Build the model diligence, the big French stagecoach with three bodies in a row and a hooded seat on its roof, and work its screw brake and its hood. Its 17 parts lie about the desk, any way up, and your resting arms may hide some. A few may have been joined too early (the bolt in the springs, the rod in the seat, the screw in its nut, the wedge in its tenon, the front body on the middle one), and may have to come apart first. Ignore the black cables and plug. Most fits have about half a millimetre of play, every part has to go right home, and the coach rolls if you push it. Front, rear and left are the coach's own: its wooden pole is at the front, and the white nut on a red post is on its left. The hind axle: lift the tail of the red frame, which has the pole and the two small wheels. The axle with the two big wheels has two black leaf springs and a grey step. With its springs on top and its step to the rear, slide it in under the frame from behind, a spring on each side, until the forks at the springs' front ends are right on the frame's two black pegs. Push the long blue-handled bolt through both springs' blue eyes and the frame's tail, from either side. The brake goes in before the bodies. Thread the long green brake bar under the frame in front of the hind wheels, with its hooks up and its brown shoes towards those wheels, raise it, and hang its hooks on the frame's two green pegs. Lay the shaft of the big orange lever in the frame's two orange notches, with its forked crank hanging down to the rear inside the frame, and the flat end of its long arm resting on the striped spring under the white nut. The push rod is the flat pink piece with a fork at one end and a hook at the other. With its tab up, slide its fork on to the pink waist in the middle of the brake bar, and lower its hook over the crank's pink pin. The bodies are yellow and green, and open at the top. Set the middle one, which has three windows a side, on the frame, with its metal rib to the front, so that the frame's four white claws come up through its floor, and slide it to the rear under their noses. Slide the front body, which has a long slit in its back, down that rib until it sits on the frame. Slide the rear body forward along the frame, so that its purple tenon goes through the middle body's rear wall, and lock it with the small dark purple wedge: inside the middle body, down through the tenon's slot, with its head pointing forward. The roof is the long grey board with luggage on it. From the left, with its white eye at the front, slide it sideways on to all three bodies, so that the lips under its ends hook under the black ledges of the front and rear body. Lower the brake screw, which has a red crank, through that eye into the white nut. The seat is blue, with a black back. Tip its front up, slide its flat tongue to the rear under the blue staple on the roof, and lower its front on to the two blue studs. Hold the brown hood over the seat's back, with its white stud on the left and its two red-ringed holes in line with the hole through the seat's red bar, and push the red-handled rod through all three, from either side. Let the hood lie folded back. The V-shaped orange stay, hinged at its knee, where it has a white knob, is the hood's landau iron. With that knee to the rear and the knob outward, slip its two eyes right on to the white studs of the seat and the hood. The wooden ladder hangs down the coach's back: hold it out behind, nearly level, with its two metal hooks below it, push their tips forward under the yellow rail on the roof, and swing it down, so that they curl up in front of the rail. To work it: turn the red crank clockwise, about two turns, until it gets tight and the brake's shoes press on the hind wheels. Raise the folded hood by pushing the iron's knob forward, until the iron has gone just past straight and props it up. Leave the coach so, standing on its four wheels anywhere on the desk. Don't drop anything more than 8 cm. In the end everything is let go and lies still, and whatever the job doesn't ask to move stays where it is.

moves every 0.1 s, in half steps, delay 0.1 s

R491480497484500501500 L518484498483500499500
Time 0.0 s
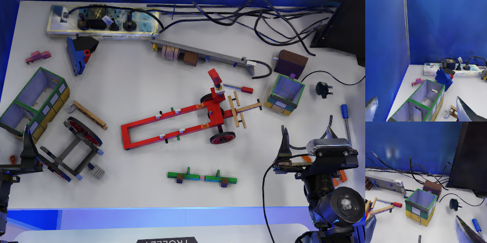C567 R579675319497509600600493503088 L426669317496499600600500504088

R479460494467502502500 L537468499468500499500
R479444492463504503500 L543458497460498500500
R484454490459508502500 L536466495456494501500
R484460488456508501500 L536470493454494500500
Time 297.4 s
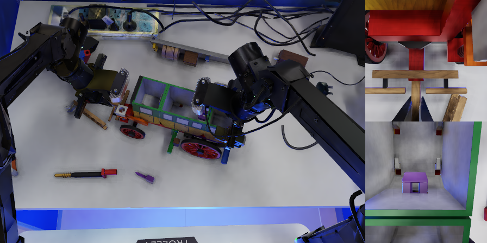C567 R537689327472596509529500596070 L472708347548587486472501404010

hold
hold
hold
hold
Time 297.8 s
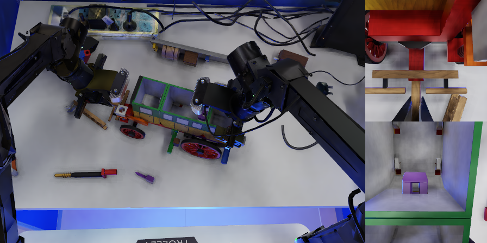C567 R537689327473596508528500596070 L472708347548587486472501404010

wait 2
R502500499499500498517
R502500499499500498517
R502500499499500498514
R504502501
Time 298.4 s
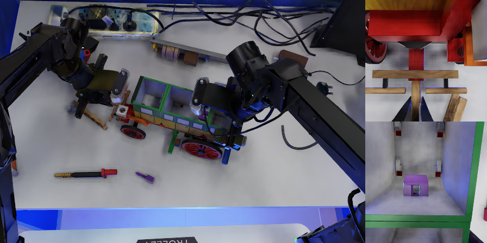C567 R536689327474596508528500596086 L472708347548587486471501404010

R504502501
R504502501
hold
R508482500
R511464496
R513450496
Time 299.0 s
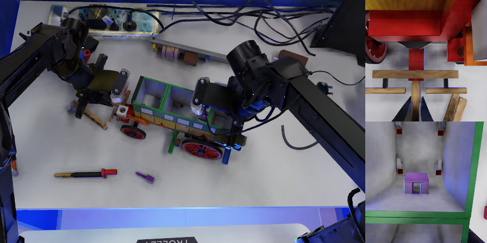C567 R537686327474596507528500596086 L472708347548587486471501404010

R515446493
R517446493
R516448491
R510468491
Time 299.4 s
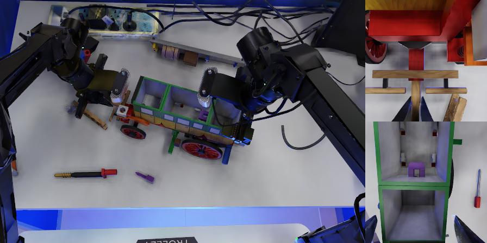C567 R540676327475596508528500596086 L472708347548587486471501404010

R504488492
R499498496
hold
hold
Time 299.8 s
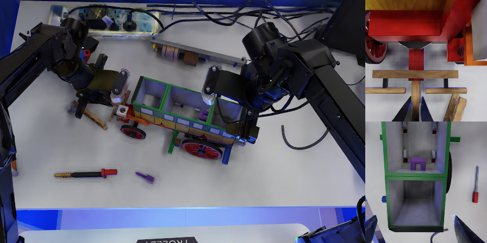C567 R541674326475596507528500596086 L472708347548587486471501404010

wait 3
L500500500501500502514
L500500500501500502513
L498500501501500502510
L492504502502500506500
L492504502502500506500
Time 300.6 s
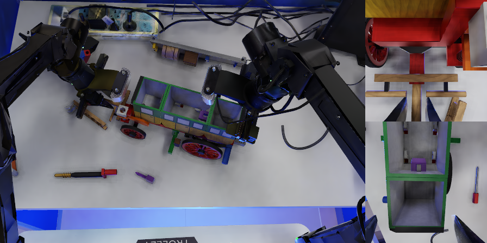C567 R541674326475596507528500596086 L473707347550585486472501404022

L492504502502500506500
L494502502
L487482504
L477462505
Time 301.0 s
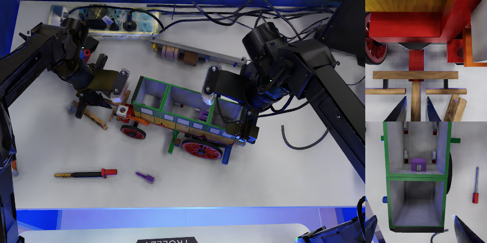C567 R541674326475596507528500596086 L472707347548586486471501404022

L470450505
L466448504
L481468500
L492488496
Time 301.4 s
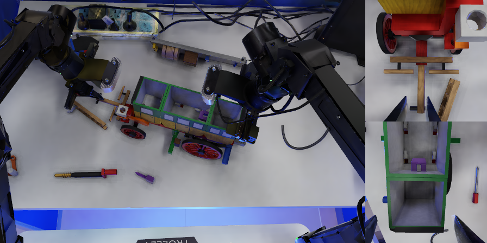C567 R541674326475596507528500596086 L467698349549587488472502404022

L499498496
hold
hold
hold
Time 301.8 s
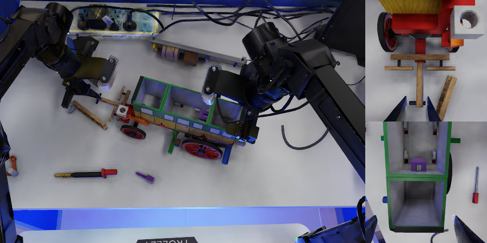C567 R541674326475596507528500596086 L467698349548586487472501404022

hold
L503474491496484501500
L509448481490468503500
L514446479489458504500
L514464477487456504500
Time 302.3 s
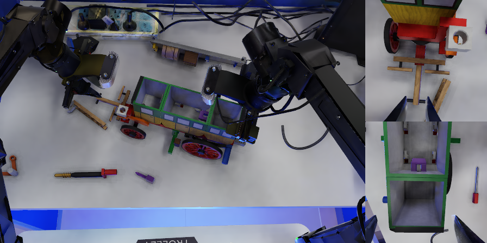C567 R541674326475596507528500596086 L468690346549587491485498401022

L512480477486454502500
L511482482489454504500
L512484486489454504500
L512488486489454504500
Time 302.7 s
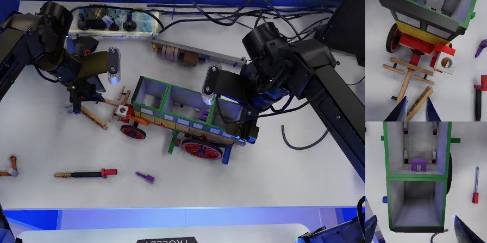C567 R541674326475596507528500596086 L471686341548588497513490401022

L512490486488454502500
L512490486488454502500
L512492486490454503500
L512494486490454503500
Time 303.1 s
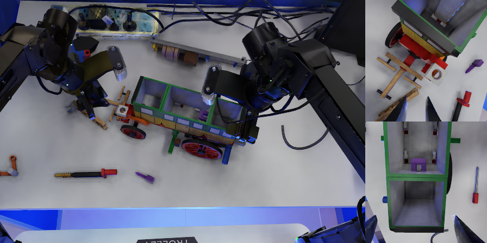C567 R541674326475596507528500596086 L473684337545589503539483409022

L510494486490454503500
L510496486490454501500
L510498486490454501500
L513498488489454504500
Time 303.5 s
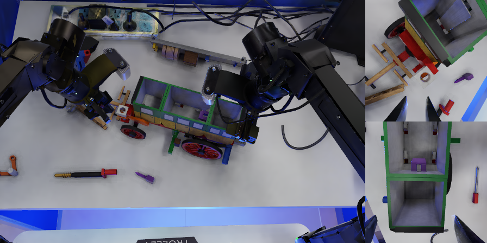C567 R541674326474596507528500596086 L475683333542590509562478424022

L513498488490454503500
L510500486490454503500
L510502486490454503500
L511504488490452503500
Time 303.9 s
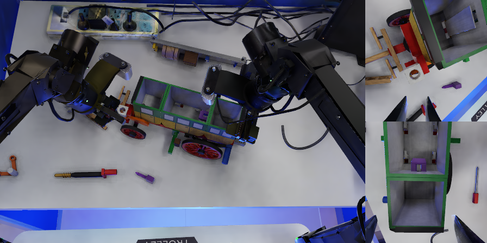C567 R541674326474596507528500596086 L477683328536592512580476445022

L511504488490452503500
L511504488490452503500
L510506486490454503500
L510508486490454503500
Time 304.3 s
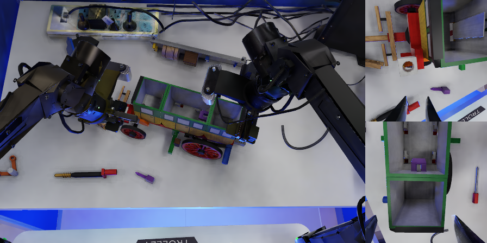C567 R541674326474596507528500596086 L480683324530594515592475471022

L510508486490454503500
L510508484490452503500
L507510483490452503500
L507512483490452503500
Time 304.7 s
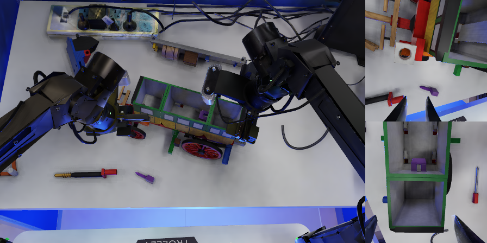C567 R541674326474596507528500596086 L482685320524596515597476498022

L507514483490452503500
L507516483489454504500
L507518483489454506500
L507520483489452506500
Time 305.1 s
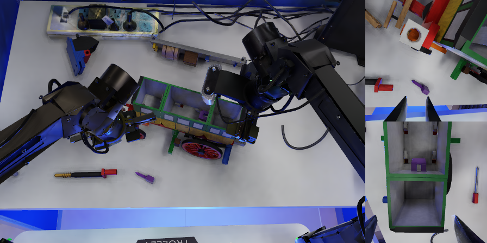C567 R541674326474596507528500596086 L484687316518597514594479526022

L509522482489452506500
L507524483489452506500
L507526481489454506500
L507526481489454506500
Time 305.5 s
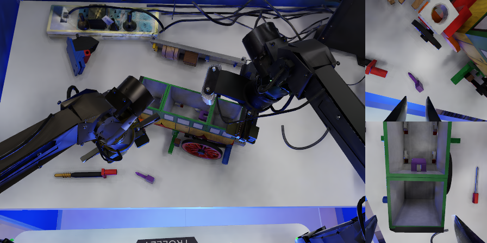C567 R541674326474596507528500596086 L487690312512599511584484552022

L507530481489454506500
L507532481490452507500
L507536481490452507500
L507540483490454507500
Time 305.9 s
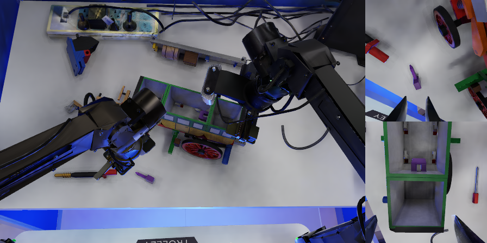C567 R541674326474596507528500596086 L489695307507600506567491573022

L501528491495470504500
L503526497499478503500
L504526499499482503500
L503528497499484503500
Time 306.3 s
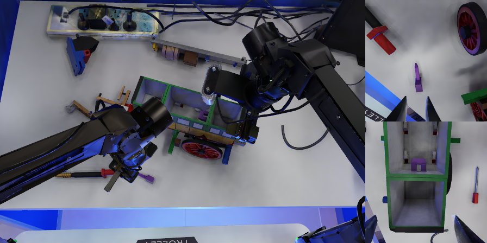C567 R541674326474596507528500596086 L490700305504600503555495583022

L501526497499486503500
L502522499499488503500
L502520499498490501500
L501520497498490501500
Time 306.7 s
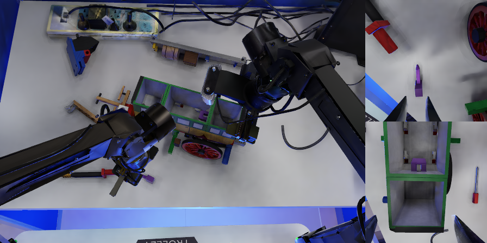C567 R541674326474596507528500596086 L490703304503600502550496587022

L503522497499490503500
L501518497499492503500
L500512500
L499506503
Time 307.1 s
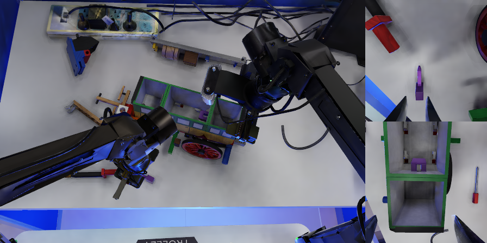C567 R541674326474596507528500596086 L491705303503600501546497589022

L499506503
L499506503
L499506503
L499504503
hold
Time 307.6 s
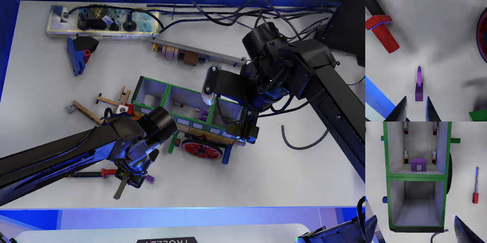C567 R541674326474596507528500596086 L491705303503600501546498589022

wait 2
L498516501
L501532502499502503500
L503524501
L503520501
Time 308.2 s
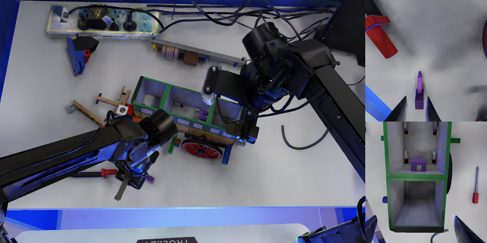C567 R541674326474596507528500596086 L491710303501600500546499589022

L503520501
L503522501
L503512501
L501510502
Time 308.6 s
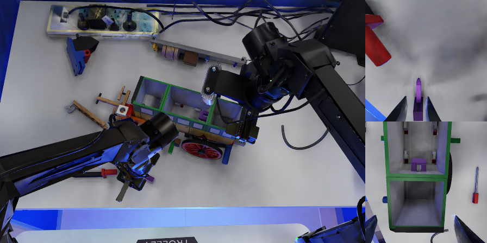C567 R541674326474596507528500596086 L491713303501600501546499589022

L501512502
L501516502
L501516502
L500516500
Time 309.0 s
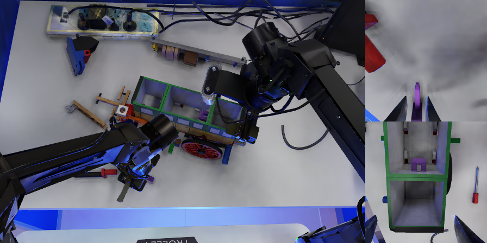C567 R541674326474596507528500596086 L491716304501600501545499589022

L500508500
L501502502
L501500502
hold
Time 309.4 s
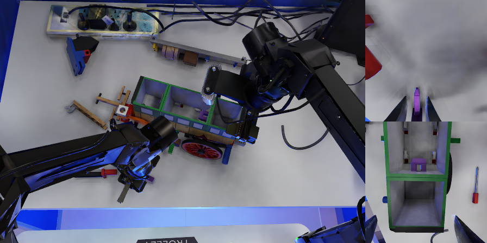C567 R541674326474596507528500596086 L491717304501600501545499589022

hold
L502500499498502501478
L502500499498502501478
L499500498500500500491
hold
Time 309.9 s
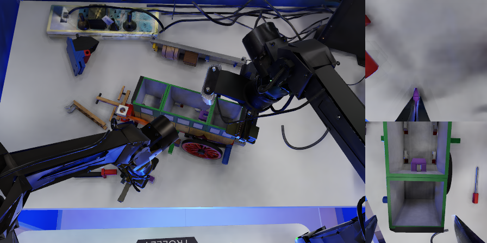C567 R541674326474596507528500596086 L491717304501600500546499589005

hold
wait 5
R479478498505500515460 L500468500
R457456497508500531460 L500438500
R442444495511498541460 L506412500497498490496
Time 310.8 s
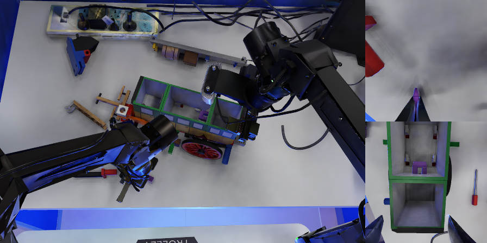C567 R537670326466594510527500596053 L491712304501600500546499589005

R440444496511498541475 L511404496492496482496
R447454498509498535488 L513410494488494476496
R455462497505500530500 L515418495486494477496
R460468498504500526500 L516424497486494477496
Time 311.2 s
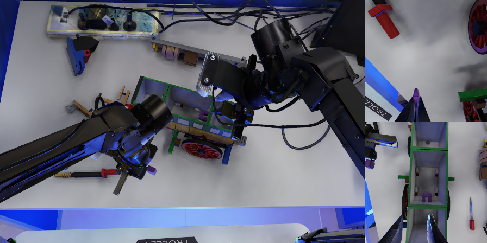C567 R528661325446583515526499597029 L493695304514599496542498591005

R472478498503500518500 L511446496491496484496
R470474499504500520500 L513446502492496482496
R466468498503500524500 L518436509490496476496
R460462498505498528500 L519426515489494472496
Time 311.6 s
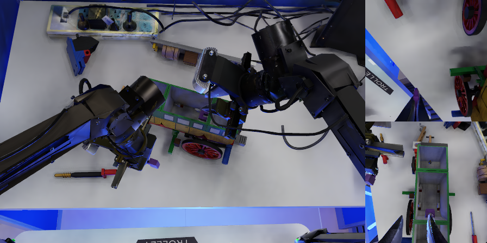C567 R522655324436574517526500597029 L495684305526596491538498593005

R451456499508498533500 L520424525487494466496
R445448498509498537500 L524420536484492463496
R463462501506500527500 L526432550484492463496
R482482503502500514500 L526450549485496467496
